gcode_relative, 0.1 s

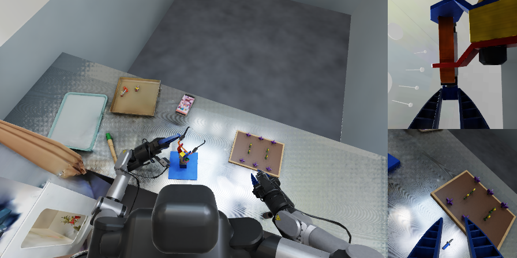R 277 -346 193, 77 21 -60, 46 -84 29, 30. L 440 32 255, 31 -86 42, 35 -30 -89, 21. Camera 30 -36 1193, 43 -1 -90, 1 -100 2

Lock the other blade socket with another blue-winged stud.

T1 G91 G1 X-4.2 Y-5.6 Z-9.5 A1.7 B-1.0 C-4.1 S34.3
T2 G91 G1 X0.0 Y0.0 Z0.0 A0.0 B0.0 C0.0 S0.0
